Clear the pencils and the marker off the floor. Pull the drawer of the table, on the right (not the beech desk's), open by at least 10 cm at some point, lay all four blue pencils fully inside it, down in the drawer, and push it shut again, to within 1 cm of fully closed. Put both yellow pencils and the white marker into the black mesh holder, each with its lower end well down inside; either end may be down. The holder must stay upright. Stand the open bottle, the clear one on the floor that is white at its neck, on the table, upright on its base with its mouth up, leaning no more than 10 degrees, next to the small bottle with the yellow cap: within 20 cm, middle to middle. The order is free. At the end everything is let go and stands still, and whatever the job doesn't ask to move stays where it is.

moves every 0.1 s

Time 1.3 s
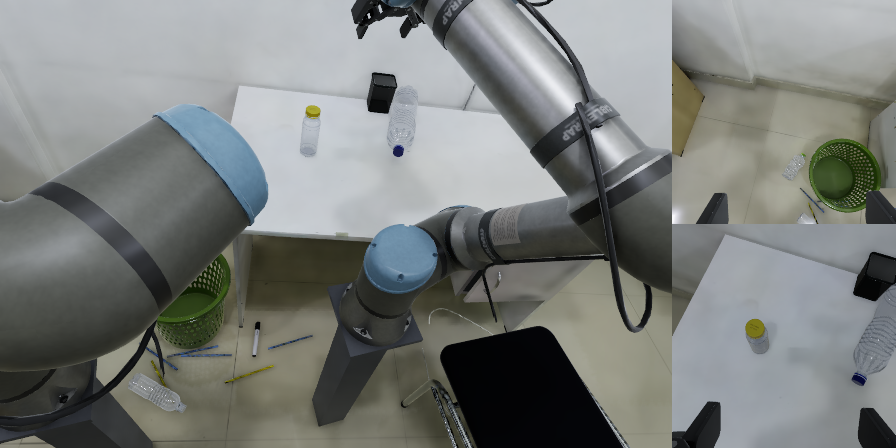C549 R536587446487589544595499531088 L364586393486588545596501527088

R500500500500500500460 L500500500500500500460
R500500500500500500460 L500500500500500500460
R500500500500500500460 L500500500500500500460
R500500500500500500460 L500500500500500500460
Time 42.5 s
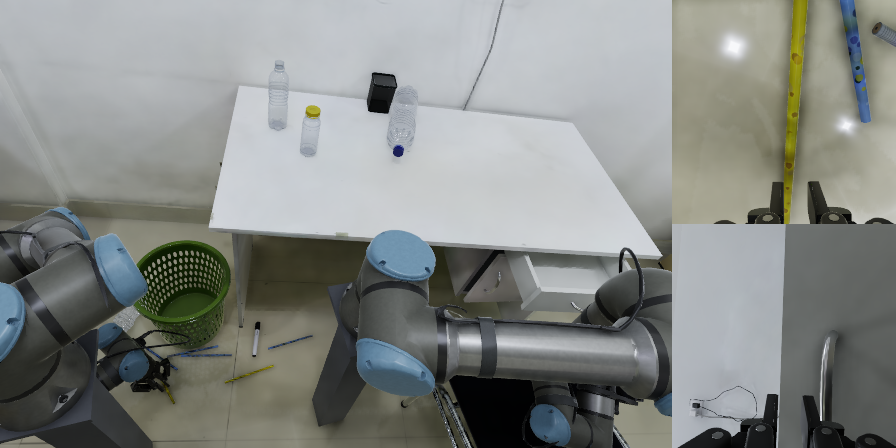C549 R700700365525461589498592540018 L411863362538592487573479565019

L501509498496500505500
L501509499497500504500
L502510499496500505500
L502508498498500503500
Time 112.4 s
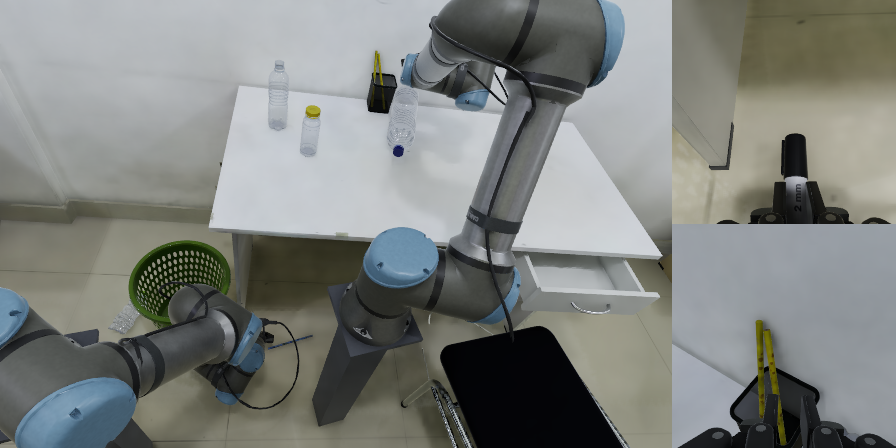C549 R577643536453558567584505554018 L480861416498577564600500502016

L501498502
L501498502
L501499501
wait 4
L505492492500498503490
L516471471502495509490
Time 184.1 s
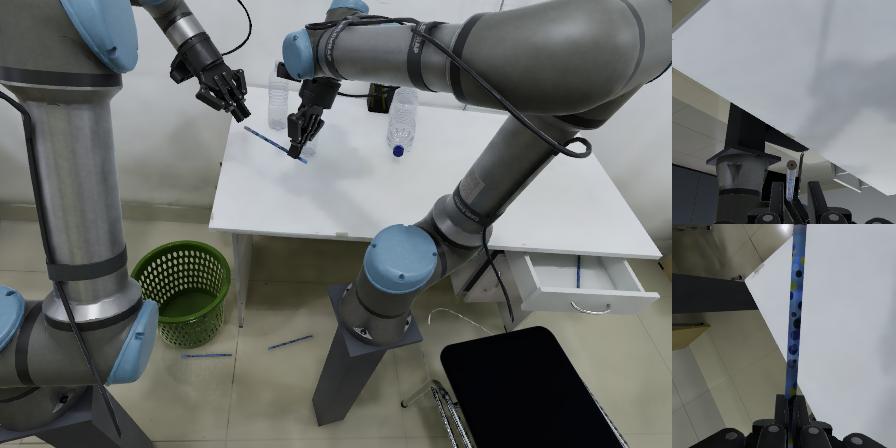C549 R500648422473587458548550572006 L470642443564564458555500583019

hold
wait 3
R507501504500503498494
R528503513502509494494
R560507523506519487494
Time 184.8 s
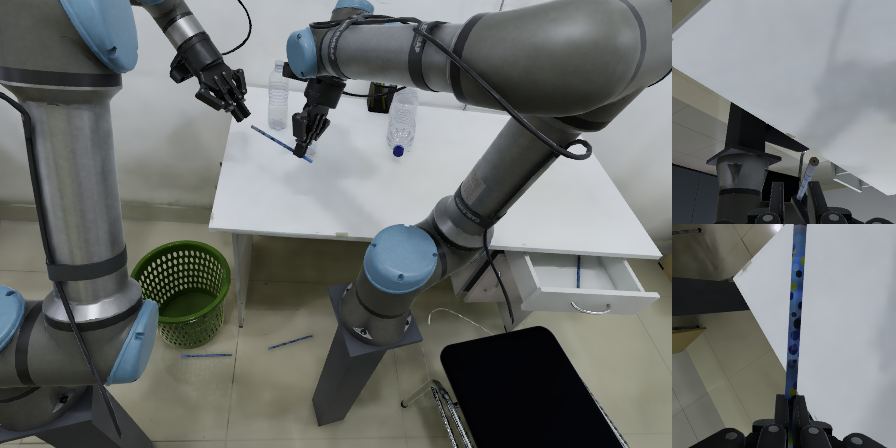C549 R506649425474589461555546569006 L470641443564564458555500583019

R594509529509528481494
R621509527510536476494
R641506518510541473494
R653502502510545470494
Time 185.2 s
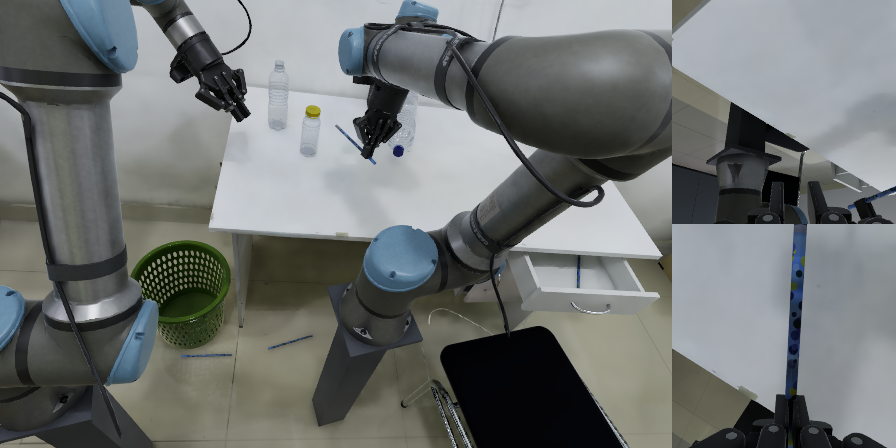C549 R550652433490598482590517540006 L470641443564564458555500583019

R655498482510547469494
R648493464509547470494
R631489452508543472494
R608487448506537476494
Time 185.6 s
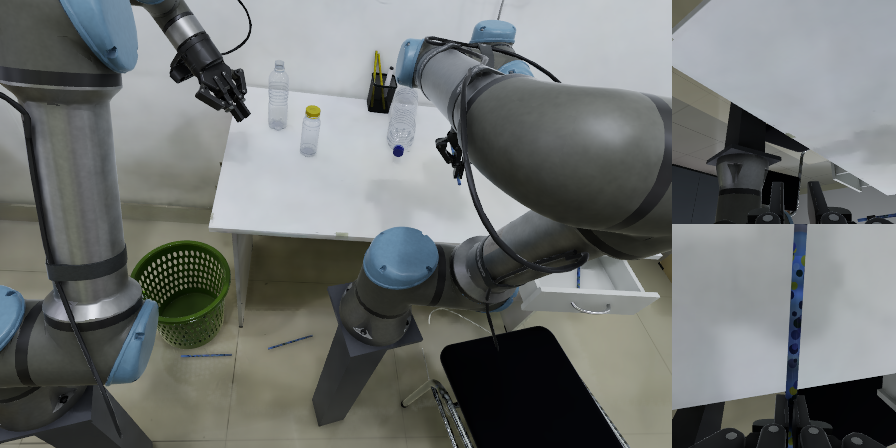C549 R601649420519598490597479484006 L470641443564564458555500583019

R579488452505529481494
R548492466503519488494
R520496484501508494494
R505499496
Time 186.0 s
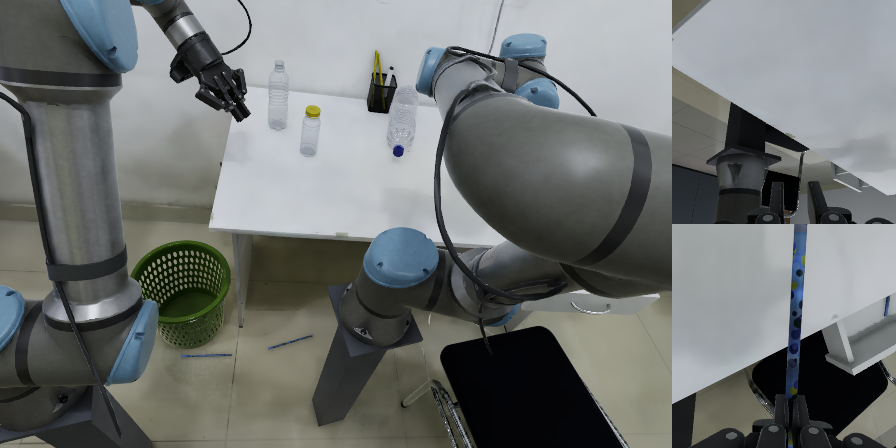C549 R618646410531594487587466463006 L470641443564564458555500583019

hold
hold
hold
R503502501500502501494
R512504505501507503494
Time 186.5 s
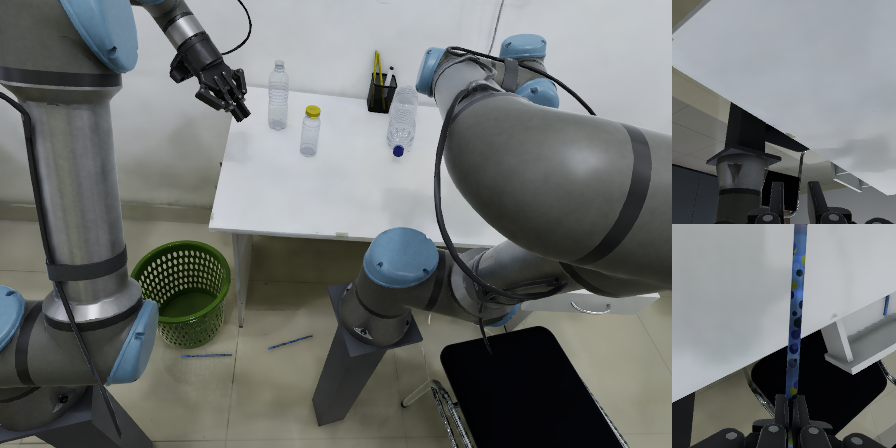C549 R618646409531594487587466463006 L470641443564564458555500583019

R527508511503514505494
R545514514505521507494
R563523513506527508494
R581534507507531509494
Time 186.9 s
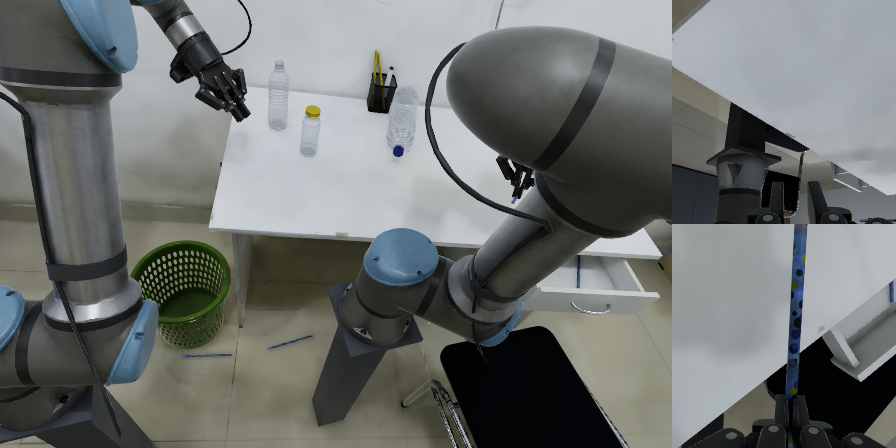C549 R636653414518597486575477439006 L470641443564564458555500583019

R595545497508533508494
R604555482509533508494
R604562466510532507494
R597564454510530506494
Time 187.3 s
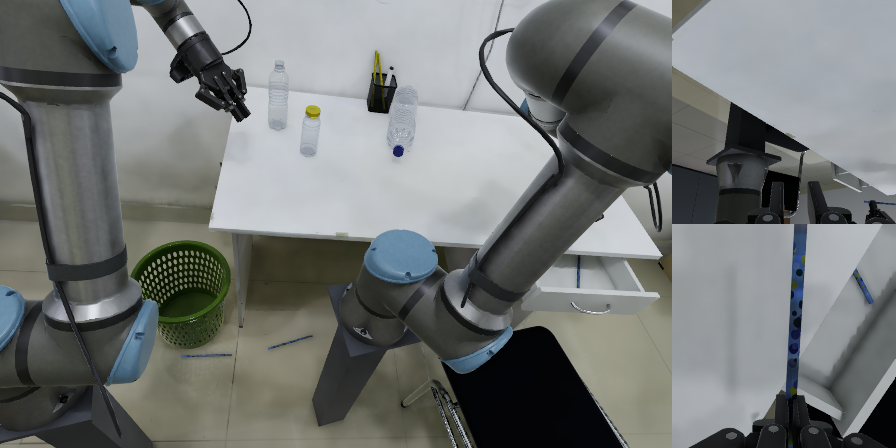C549 R672673406504600493546492411006 L470641443564564458555500583019

R582561449508526504494
R562550454506520502494
R538533468504512501494
R517515485502505500494
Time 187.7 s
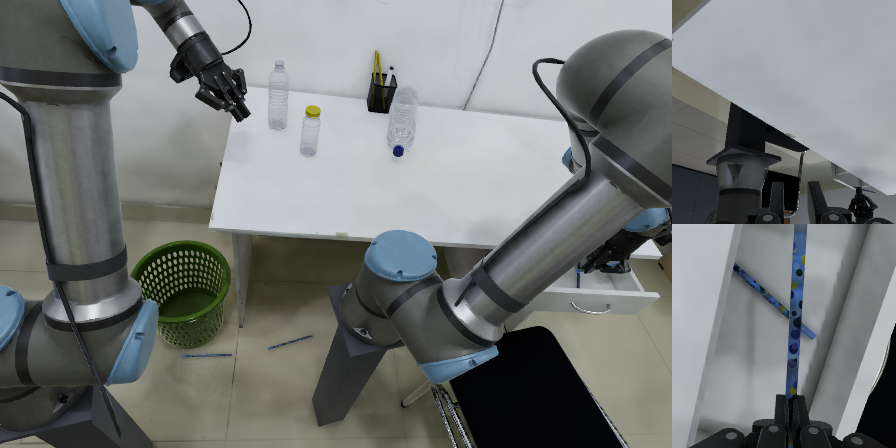C549 R692689391500600499524499403006 L470641443564564458555500583019

R505503497
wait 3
R500505501
R500510501
R500515501
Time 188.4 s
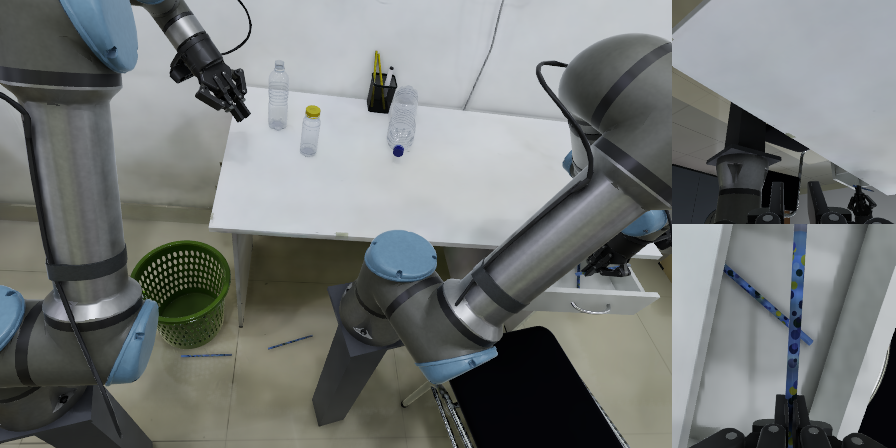C549 R693691390500600500524500403006 L470641443564564458555500583019

R500517500
R502516501500495501494
R505516501500491501494
R509513502500485500494
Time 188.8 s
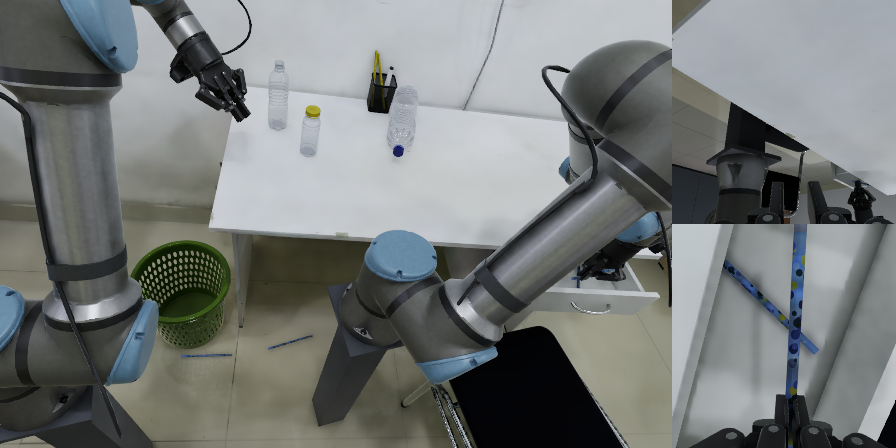C549 R694697391500600500531500405006 L470641443564564458555500583019

R511512501500483500494
R512510502500480500494
R512510502500480500494
R512510502500480500494
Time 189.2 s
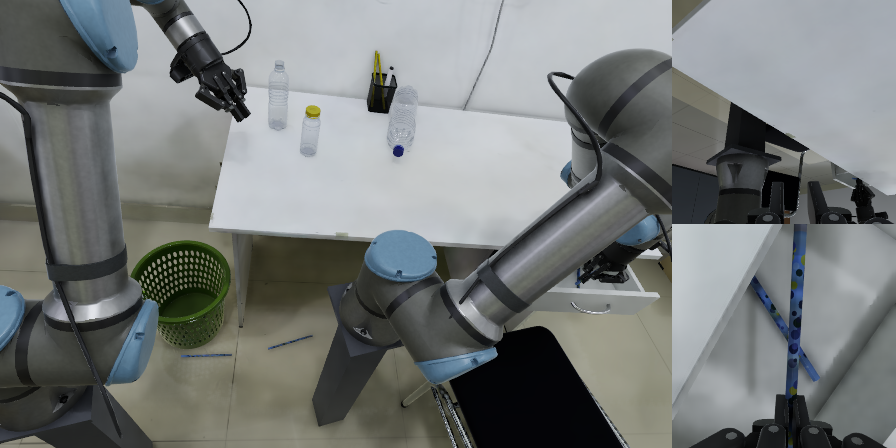C549 R698700392500600500550500414006 L470641443564564458555500583019

R513510502500481500494
R513510502500481500494
R512510502500481500494
R512510501500480500494
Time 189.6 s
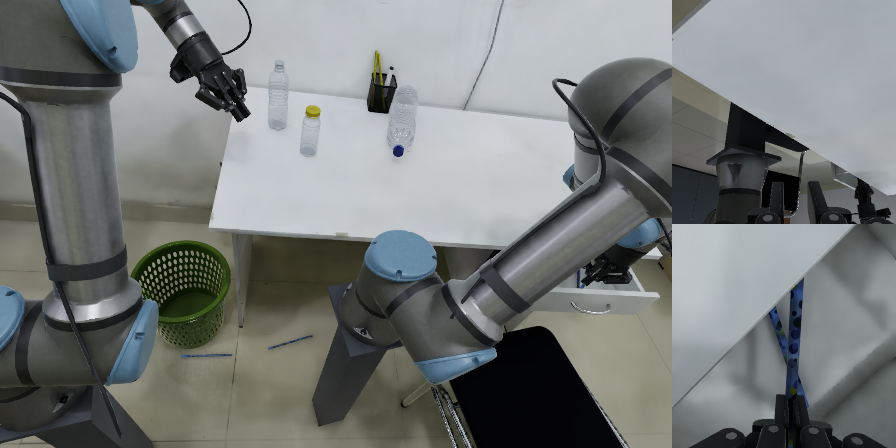C549 R703704393500600500572500431006 L470641443564564458555500583019

R512510502500480500494
R512511502500480500494
R512511502500481500494
R511511501500484500494
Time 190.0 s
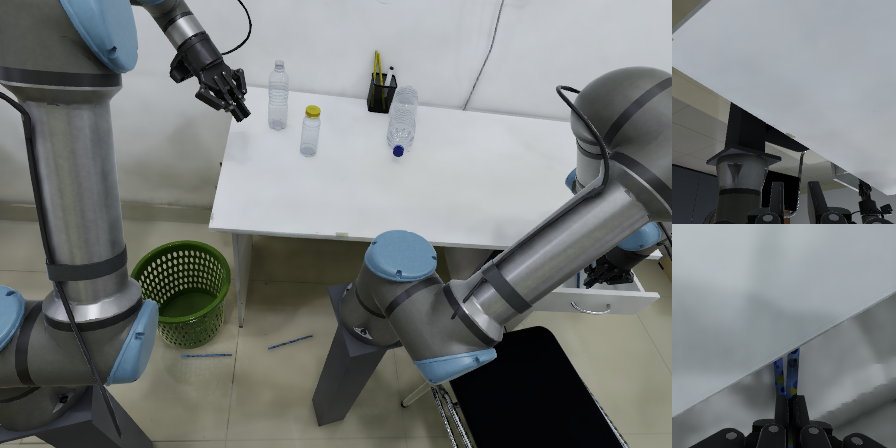C549 R707708393500600500587500451006 L470641443564564458555500583019

R509512501500486500494
R505511501500492500494
R503510500500497500494
R501506499500500500514
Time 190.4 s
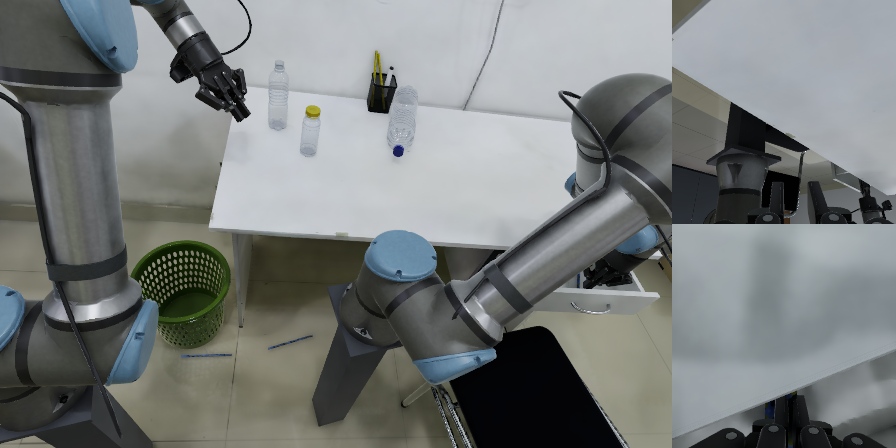C549 R709711394500600500591500459006 L470641443564564458555500583019

R501503500500500500510
R500501500500500500510
hold
R500496499
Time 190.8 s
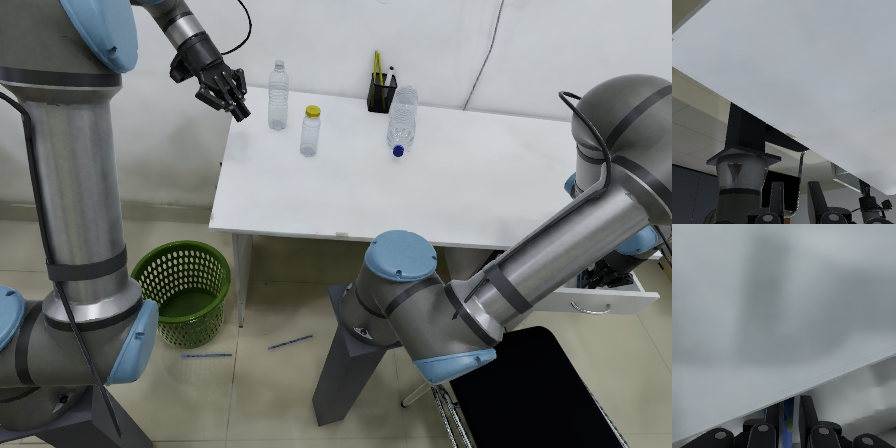C549 R709711394500600500591500459016 L470641443564564458555500583019

R500491499
R500486499
R501484500
R501484500
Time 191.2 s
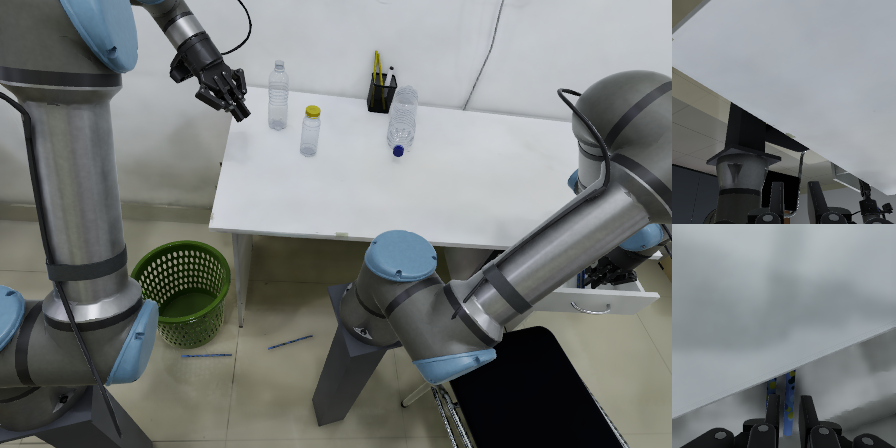C549 R709707394500600500591500459016 L470641443564564458555500583019

R501485500
R501485500
R501484500
R501484500
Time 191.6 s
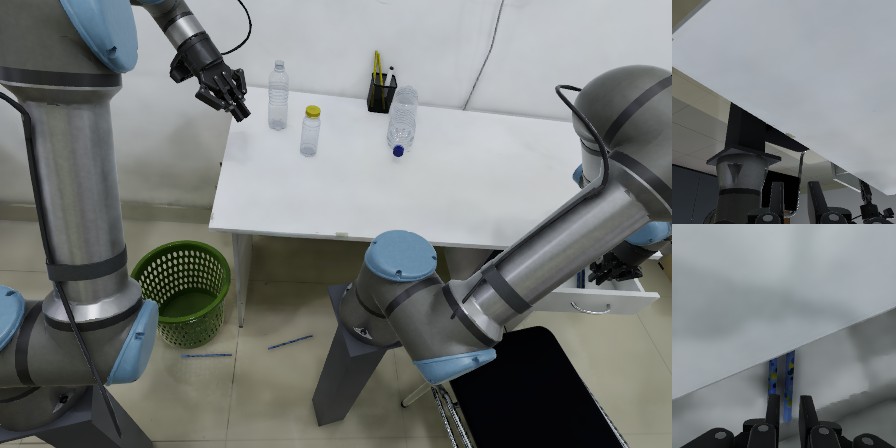C549 R709702394500600500591500459016 L470641443564564458555500583019

R500484500
R500485500
R501484500
R501490500
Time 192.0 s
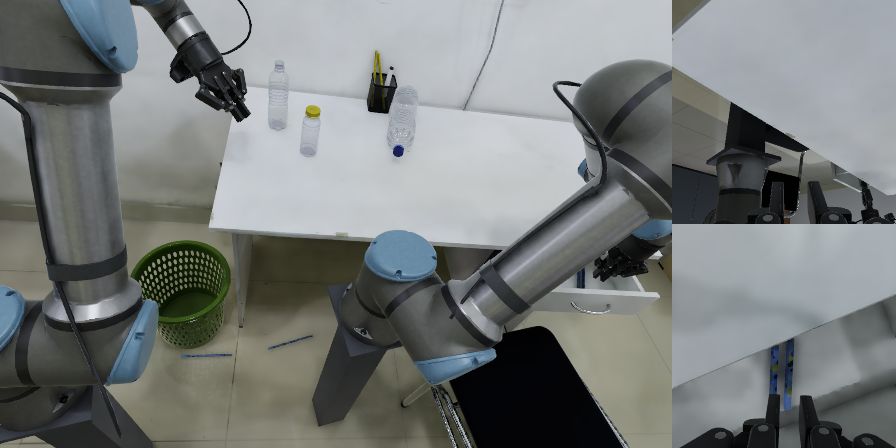C549 R709698394500600500591500459016 L470641443564564458555500583019

R501494500
hold
hold
L495510503498498500500
L481537508493492500500
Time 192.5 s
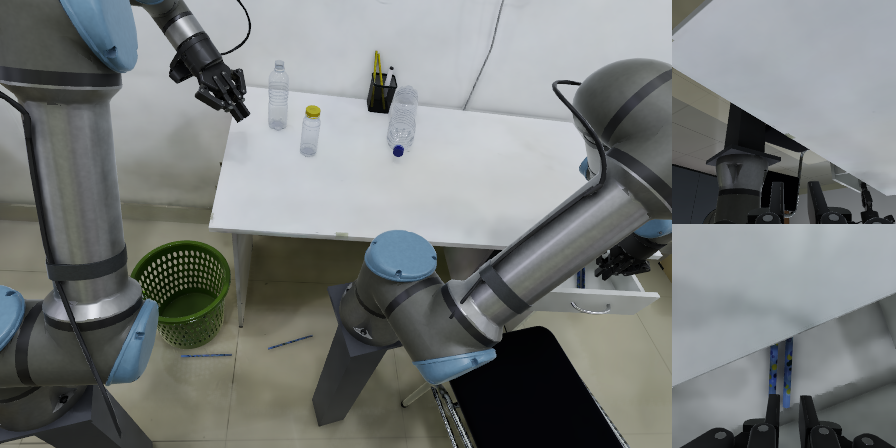C549 R709697394500600500591500459016 L469643443565564458554501584019

L460576512485482499500
L441613508476473498500
L429638494469465496500
L452595490478476496500
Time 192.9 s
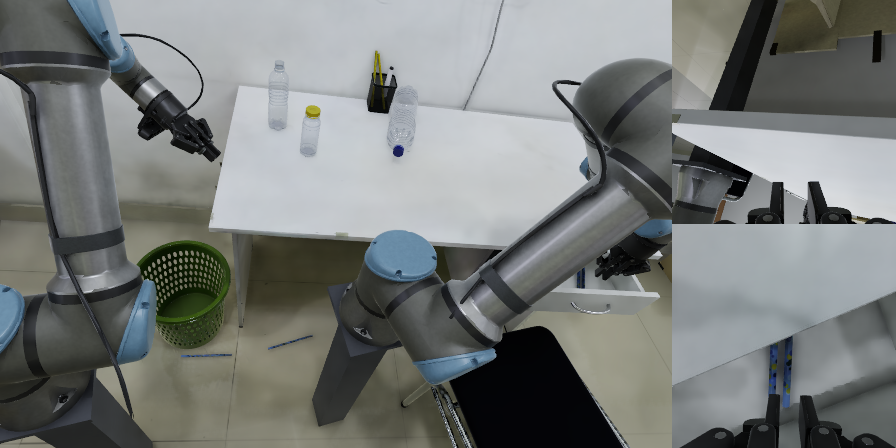C549 R709697394500600500591500459016 L448682445579551466524526594019

L453598474476473495500
L455606456471468492500
L462594458474471493500
L476579448473471490500
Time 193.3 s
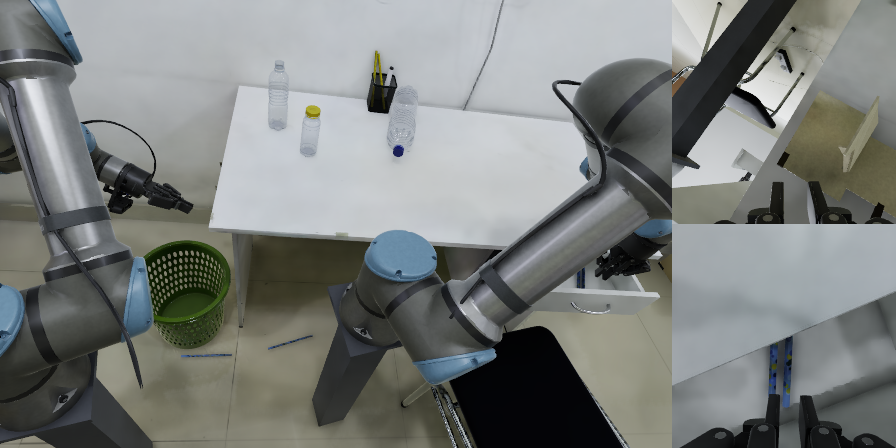C549 R709697394500600500591500459016 L434715432592536482496553585019

L487572437470468488500
L495582413459457481500
L513551424463460480500
L524525438468465479500
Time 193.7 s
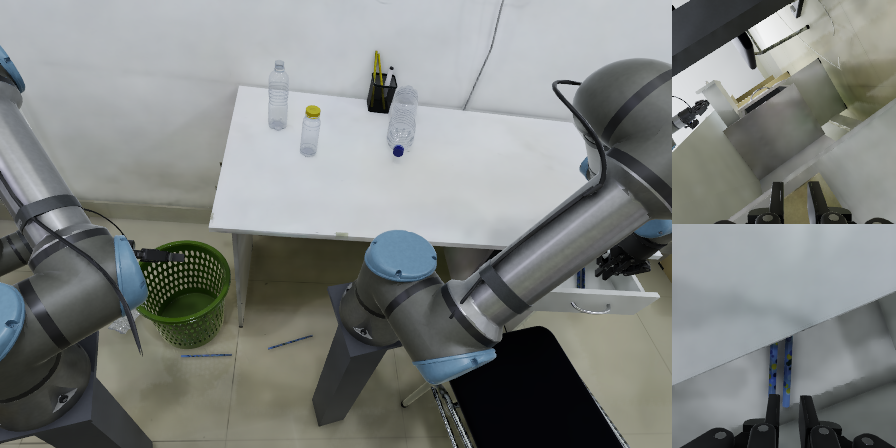C549 R709697394500600500591500459016 L433738406597515517479586546019

L526506455474471481500
L523496471481478484500
L515494485488486490500
L508496494494494495500
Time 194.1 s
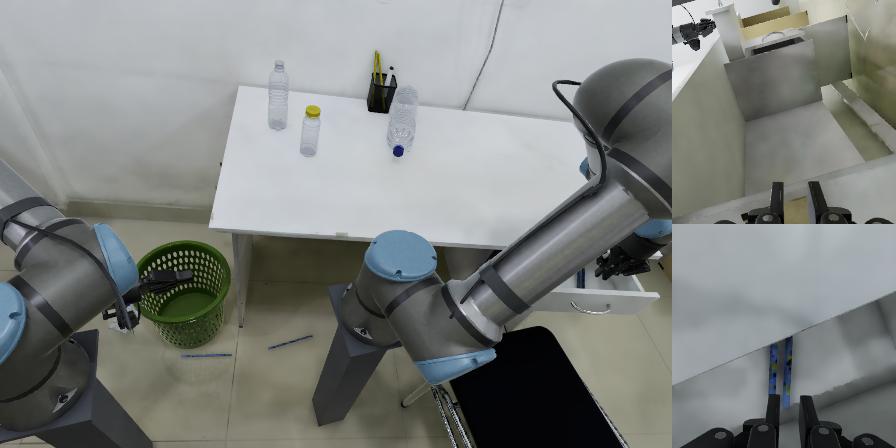C549 R709697394500600500591500459016 L440737396592505540486597521019

L503499498
L502500499
hold
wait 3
L503505499500501500500
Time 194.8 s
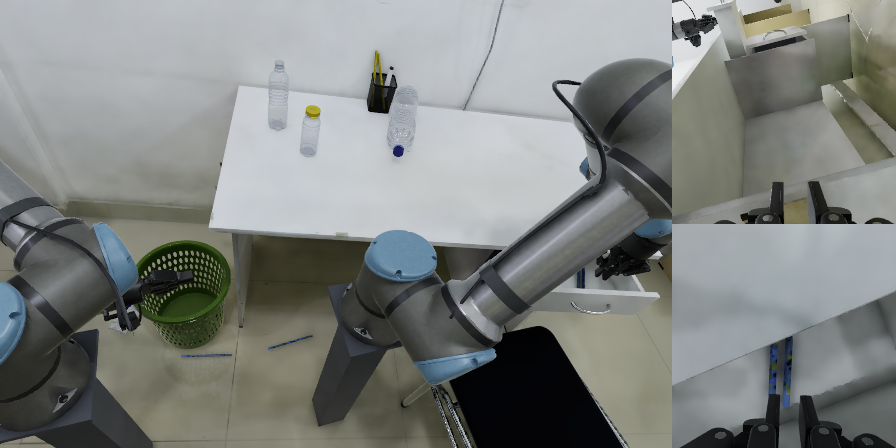C549 R709697394500600500591500459016 L441737396592505540487597519019

L511518497499504501500
L522539495497509504500
L534559490495513506500
L545574485494516507500
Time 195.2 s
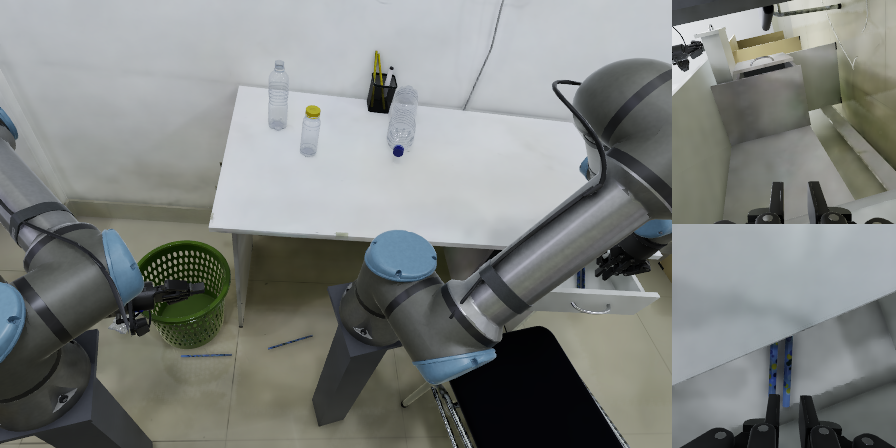C549 R709697394500600500591500459016 L449752393595511529484597517019

L555584477494518508500
L563590469495520509500
L566592458495520509500
L567589449496519509500
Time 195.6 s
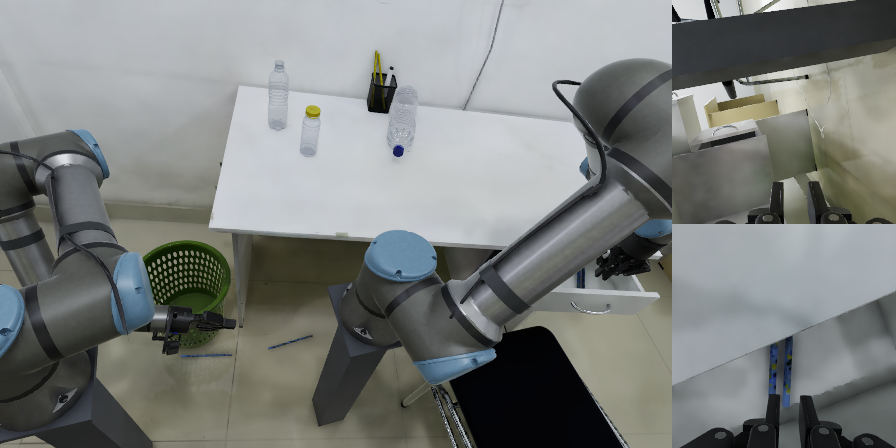C549 R709697394500600500591500459016 L472785381597522504477596516019

L564582440497518508500
L558572435499517507500
L548561433499515506500
L538549438500512505500
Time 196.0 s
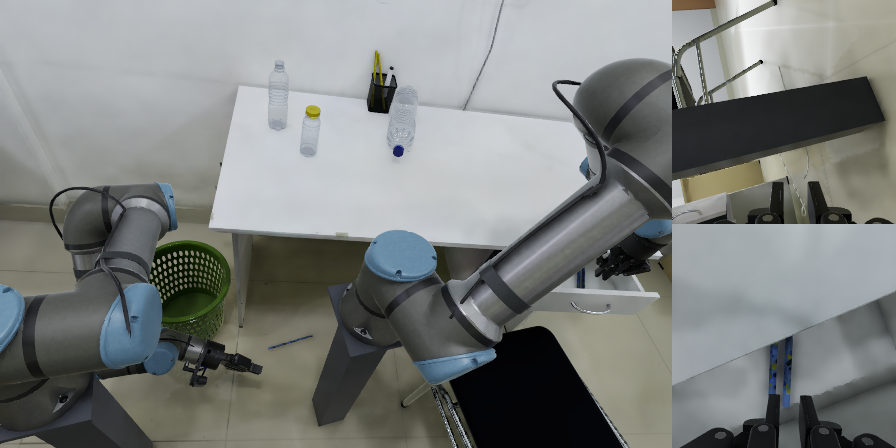C549 R709697394500600500591500459016 L492810357594531484472594519019

L526536450500509504500
L515521468500506502500
L506509486
L502502497
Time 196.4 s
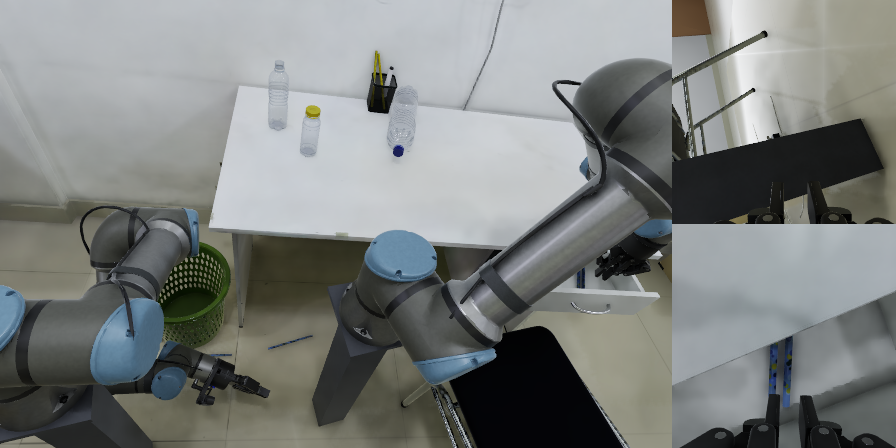C549 R709697394500600500591500459016 L497817346591533477471594520019

hold
hold
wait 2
L499505503503501500500
L498519508508503502500
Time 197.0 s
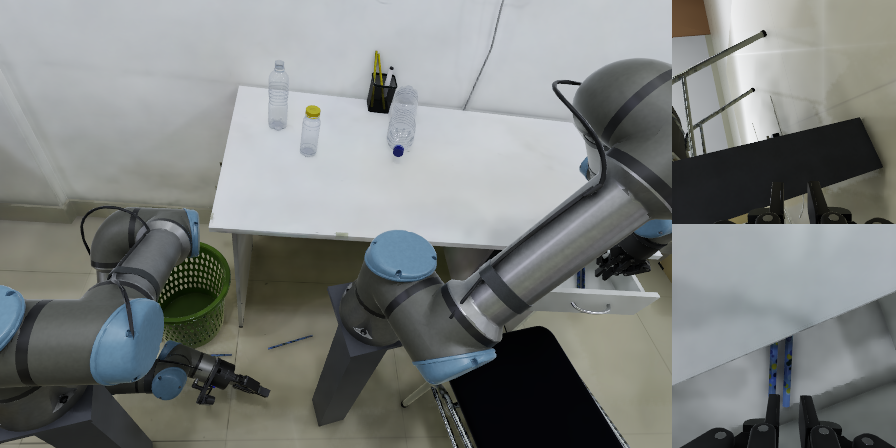C549 R709697394500600500591500459016 L497819347591534477471593523019

L496538516516506505500
L494555526523508509500
L492566536530509511500
L492570547535510513500
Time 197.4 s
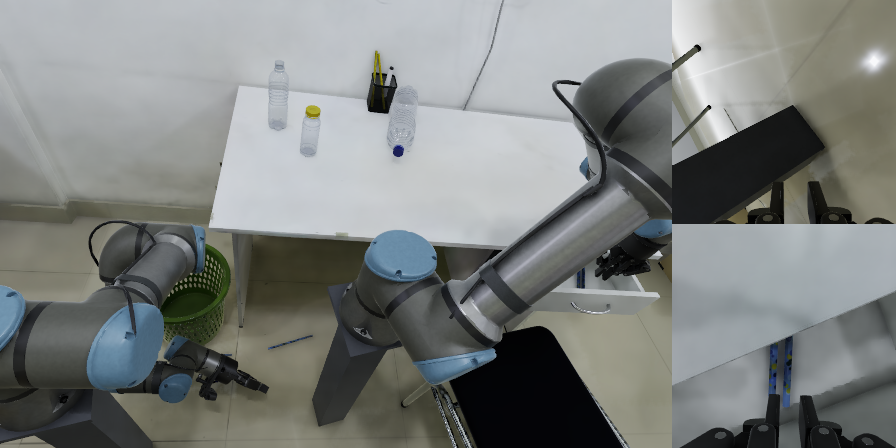C549 R709697394500600500591500459016 L495838358585550481466578552019

L492568557539510514500
L494560565541508514500
L496548569542506513500
L499532569541504512500
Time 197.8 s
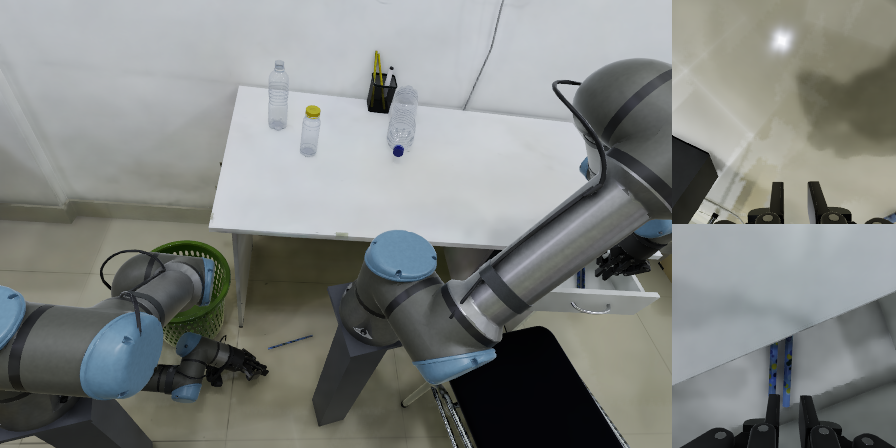C549 R709697394500600500591500459016 L493859381574567505463535586019

L500517565539503511500
L502504557535501508500
L502496546530500506500
L503492533523499504500
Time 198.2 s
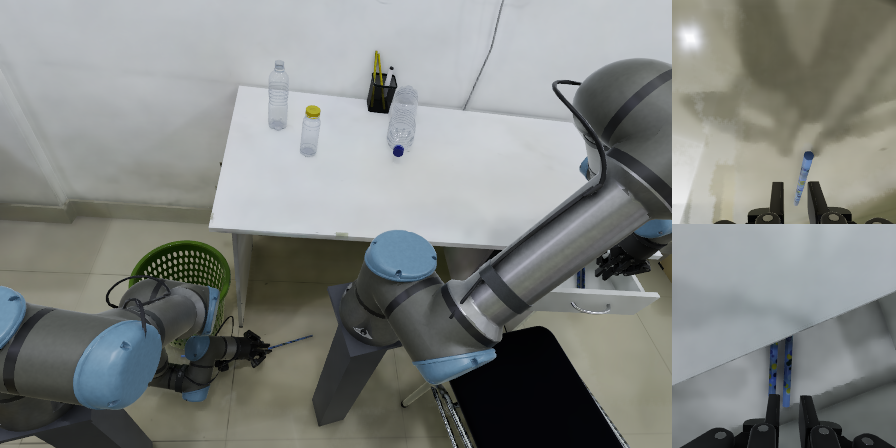C549 R709697394500600500591500459016 L494860401568566533463492592019

L501493520515499502500
L501496509506500501500
L500499502
hold
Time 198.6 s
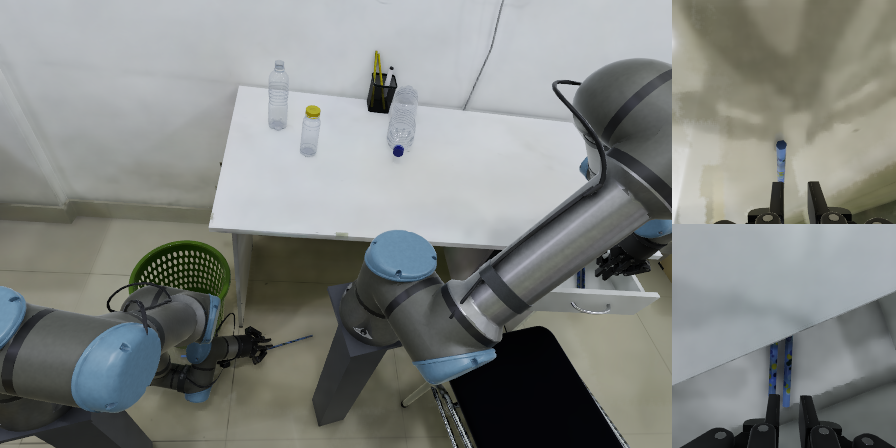C549 R709697394500600500591500459016 L494859404567564539463483591019

hold
hold
L502502501499500499500
L504505500498501499500
L505506499497501498500
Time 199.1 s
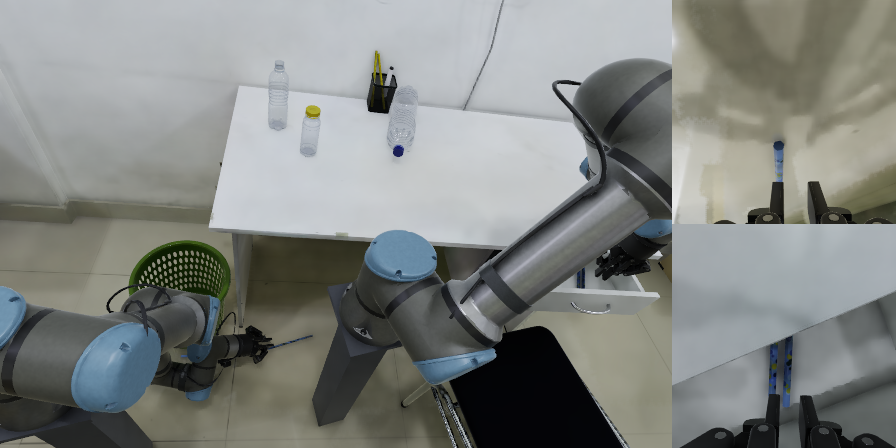C549 R709697394500600500591500459016 L495860405567564538463485592019

L503505497497501499500
L503504498497500499500
L502504499497500499500
L503504501497500499500
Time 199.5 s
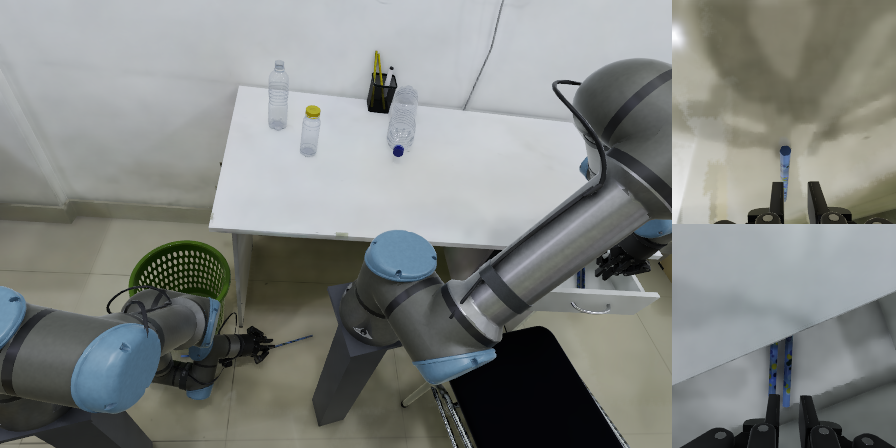C549 R709697394500600500591500459016 L496861405568564535463488592019

L503505499497501499500
L503505498497501499500
L503504498497501499500
L502504498
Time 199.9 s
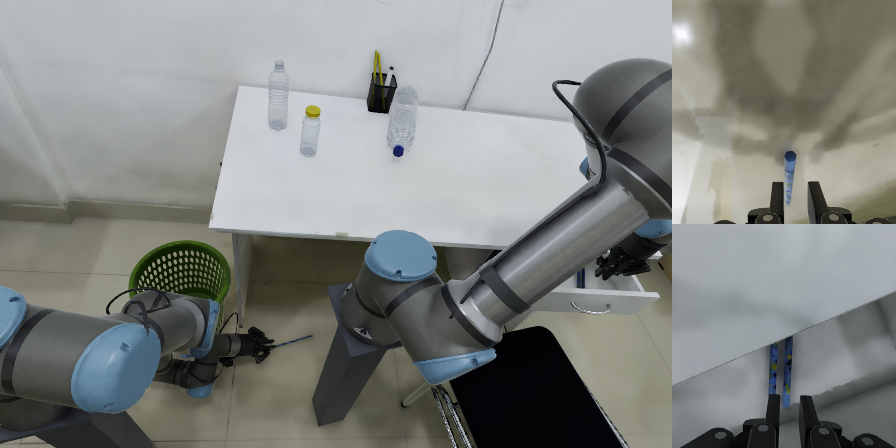C549 R709697394500600500591500459016 L497863405569564533464492593019

L502503499498500499500
L502503500498500499500
L501503498
L501503499498500499500
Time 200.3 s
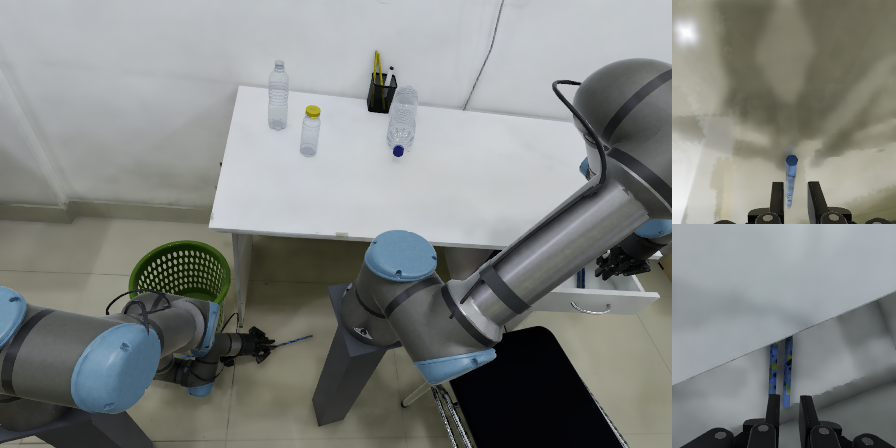C549 R709697394500600500591500459016 L498864405570564531464494593019

L501503499498500499500
L501503499
L501503499498500499500
L501503499498500499500
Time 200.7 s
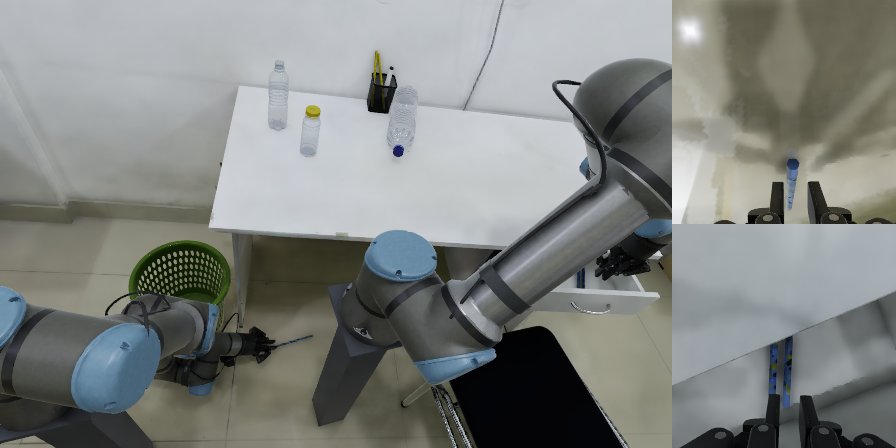C549 R709697394500600500591500459016 L498864405571564530464496593019

L502503499497500499500
L501503499
L501503499498500499500
L501502500
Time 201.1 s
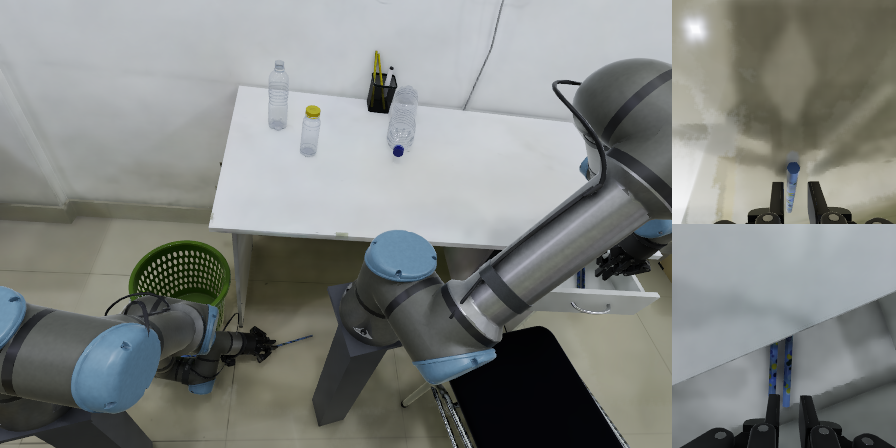C549 R709697394500600500591500459016 L499865406571564528464499593019

L500502498
hold
L500501498
hold
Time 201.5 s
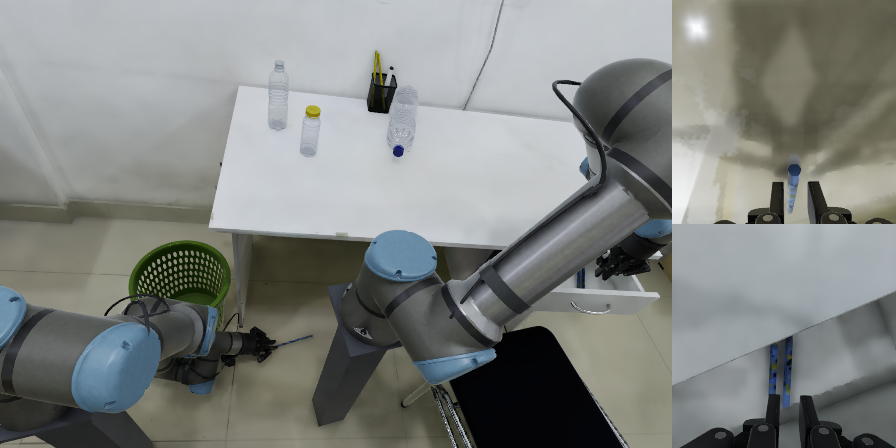C549 R709697394500600500591500459016 L499865405571564528464499593019

hold
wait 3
L501501500
L501502501
L502502501
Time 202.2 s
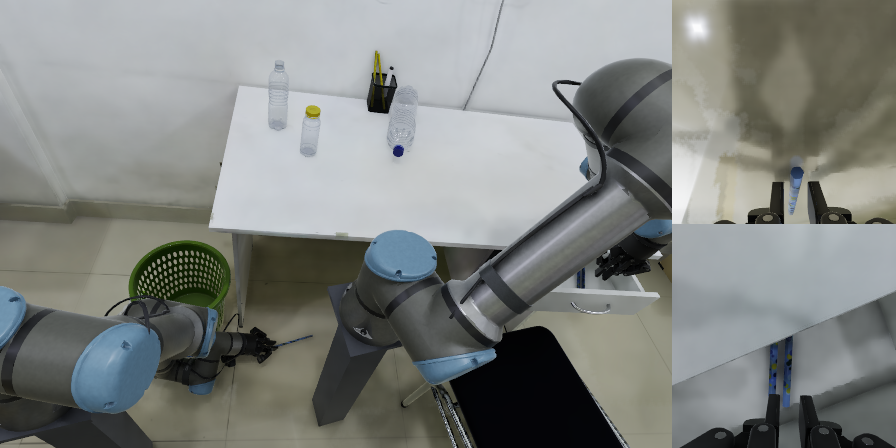C549 R709697394500600500591500459016 L499866405572564528464500593019

L501502501
hold
L500501500499499500482
L500501500499499500482
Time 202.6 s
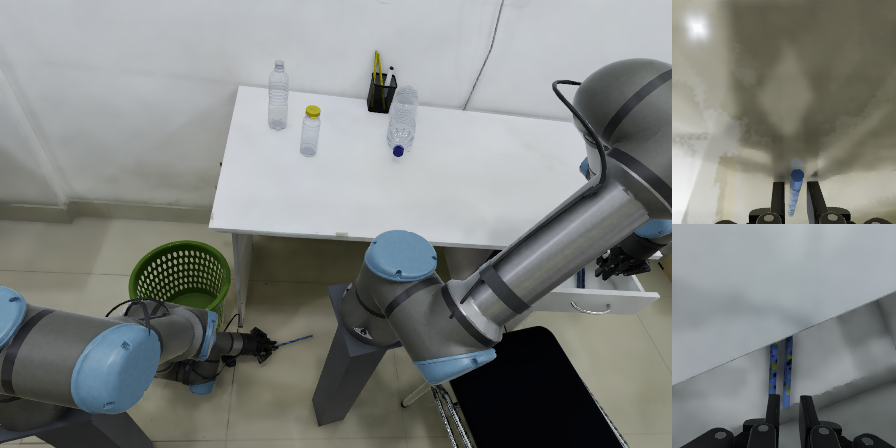C549 R709697394500600500591500459016 L500866405571564528464500593012

L500501500500500500483
L500500501501500500495
L500500500500500500495
L499500500499500500495
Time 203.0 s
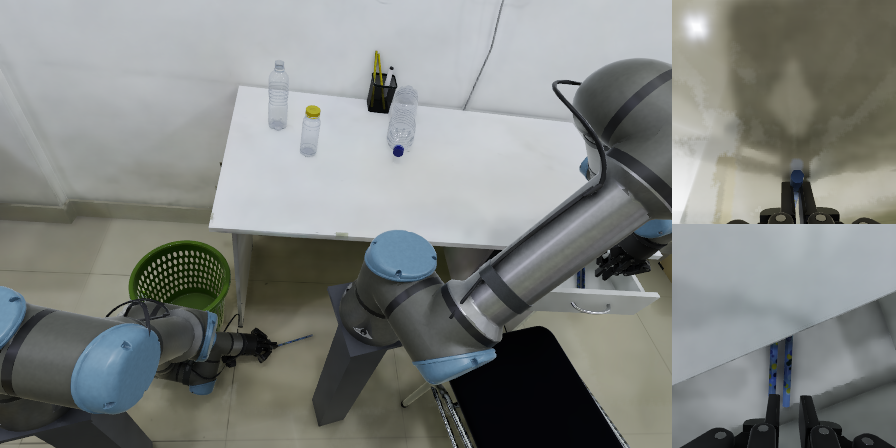C549 R709697394500600500591500459016 L500867405571564528464500593006

hold
hold
hold
hold
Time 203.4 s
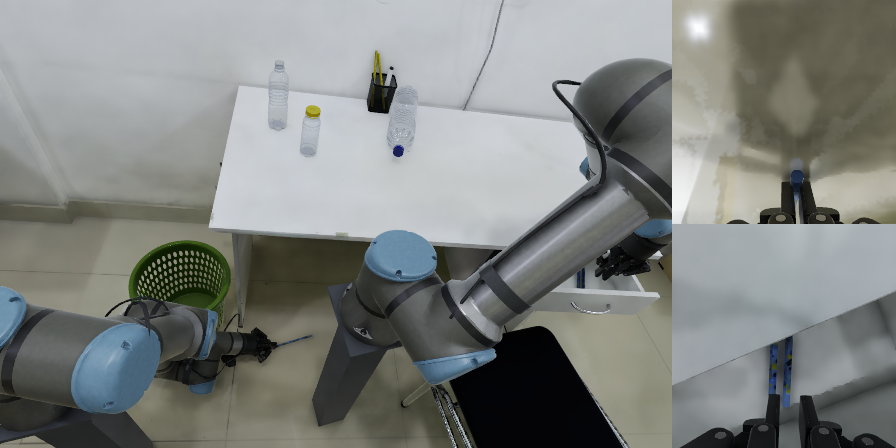C549 R709697394500600500591500459016 L500867405572564527464500593006

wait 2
L500497499503500501495
L500494499505500502495
L501490500508500503495
L501487502509500504495
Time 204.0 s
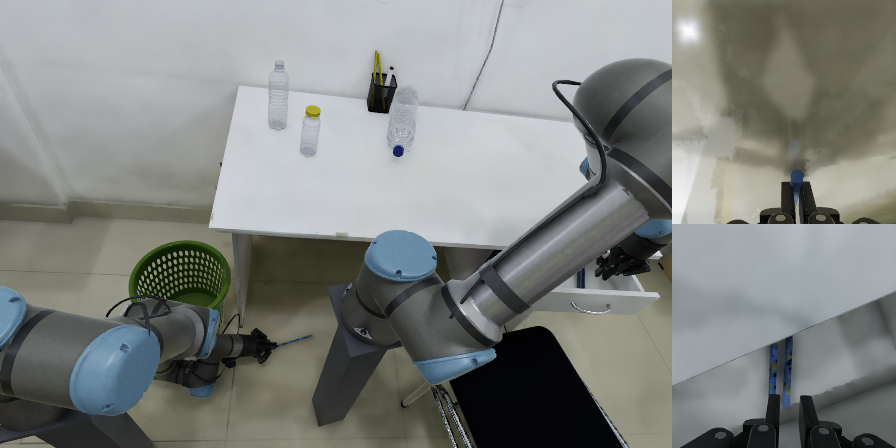C549 R709697394500600500591500459016 L499865405570564532464494593006

L501486502510500504495
L501487501509500504495
L501491502506500502495
L501496502
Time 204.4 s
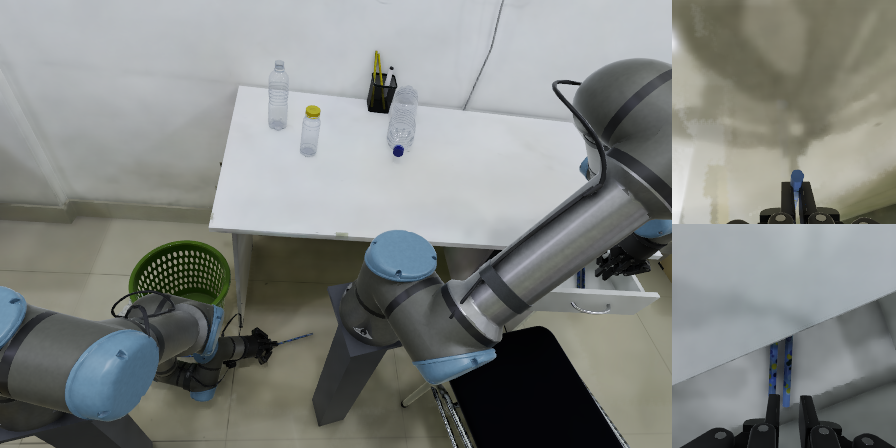C549 R709697394500600500591500459016 L500861405567564538464484592006

L500498502
L500499502
hold
L500499502
